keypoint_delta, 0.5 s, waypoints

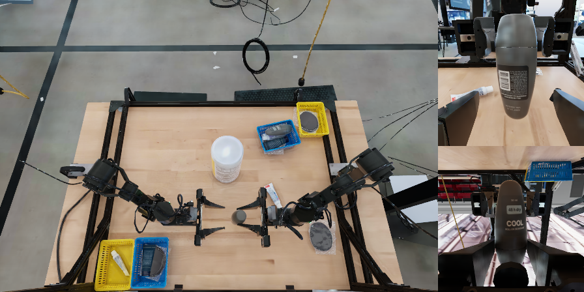R 65 862 136, -100 0 0, 0 0 -100, 43. L 6 895 138, 100 0 -1, -1 0 -100, 61. Camera 1011, 0 91 41, 100 0 0

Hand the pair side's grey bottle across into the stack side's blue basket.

R500501500499499457500499544 L513502499500496496499497505
